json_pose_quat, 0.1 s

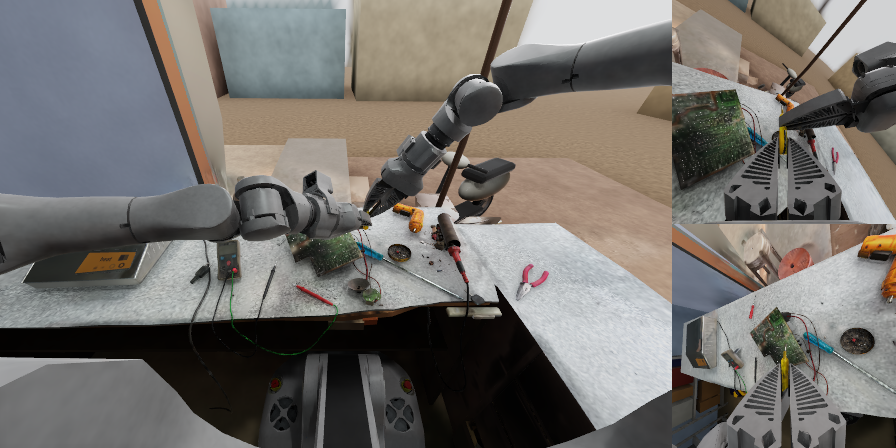R 330 -64 206, 17 49 -86, -2 -87 -50, 12. L 288 -51 195, 63 -55 -54, -21 -80 57, 14. Base. Camera -231 25 573, 81 0 -59, 0 -100 1
{"right": {"position": [0.330, -0.064, 0.206], "rotation": [0.256, -0.963, 0.030, -0.080], "gripper": 0.012}, "left": {"position": [0.288, -0.051, 0.195], "rotation": [0.319, 0.879, 0.008, 0.355], "gripper": 0.014}, "base": [0.000, 0.000, 0.000]}

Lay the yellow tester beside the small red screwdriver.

{"right": {"rotation": [0.256, -0.963, 0.029, -0.081], "gripper": 0.007}, "left": {"rotation": [0.318, 0.879, 0.009, 0.355], "gripper": 0.007}}
